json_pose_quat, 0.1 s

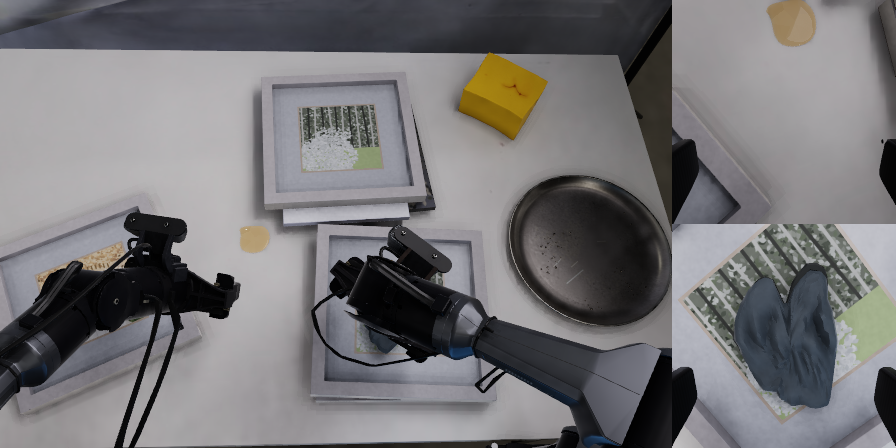R 214 -109 110, 20 -16 -97, -68 -73 -2, 100. L 264 147 108, 35 -31 -88, -29 -93 21, 100. Camera 1 3 860, 42 -6 -91, -5 -100 4
{"right": {"position": [0.214, -0.109, 0.110], "rotation": [0.038, 0.922, -0.365, 0.121], "gripper": 0.100}, "left": {"position": [0.264, 0.147, 0.108], "rotation": [0.135, 0.962, -0.125, 0.202], "gripper": 0.100}}

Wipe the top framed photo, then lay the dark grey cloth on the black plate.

{"right": {"position": [0.217, -0.112, 0.109], "rotation": [0.046, 0.922, -0.363, 0.128]}, "left": {"position": [0.265, 0.143, 0.109], "rotation": [0.137, 0.963, -0.125, 0.198]}}
